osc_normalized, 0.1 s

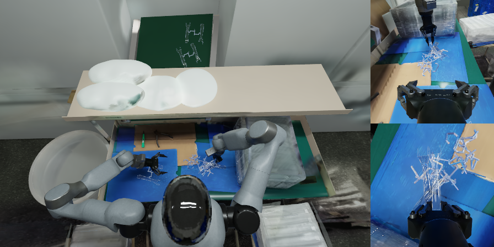R 409 -198 43, 0 0 -100, 90 43 0, 23. L 354 126 134, 11 -77 -62, -99 -7 -10, 101. Camera -85 -7 1368, 52 1 -85, -1 -100 -2

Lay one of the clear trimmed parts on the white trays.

[0.000, 0.000, 0.000, 0.000, 0.000, 0.000, 1.00, -0.006, -0.049, -0.012, -0.014, 0.048, 0.039, -1.00]
